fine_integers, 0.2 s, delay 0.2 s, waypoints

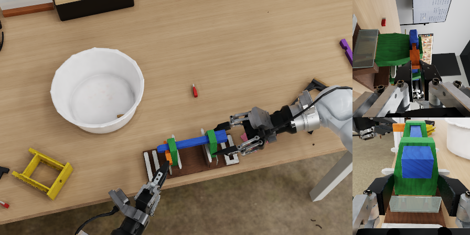R 555 -105 66, 2 97 -25, 100 -2 0, 52. L 516 18 96, 75 -66 0, 1 1 100, 12. Camera 181 80 1010, 44 -11 -89, -24 -97 0
55533,-10487,6563,-14110,-13823,-10960,5180,51607,1828,9609,14627,6736,6604,1187

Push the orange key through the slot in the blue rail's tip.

55485,-10487,6476,-14152,-13829,-10967,1145,52724,1912,9602,14625,6805,6504,0
